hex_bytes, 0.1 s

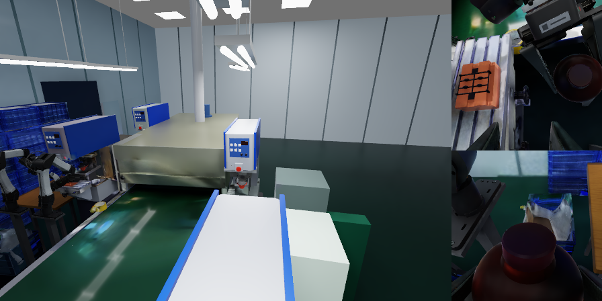R -1429 847 1638, -90 43 -12, -7 13 99, 69. L -1504 747 1707, 77 63 0, -18 22 -96, 37. Camera 1119, 0 31 95, 100 0 0

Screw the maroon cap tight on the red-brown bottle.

84A7F27DE74689A8136FF8027E675B8EC7D77EEA1E
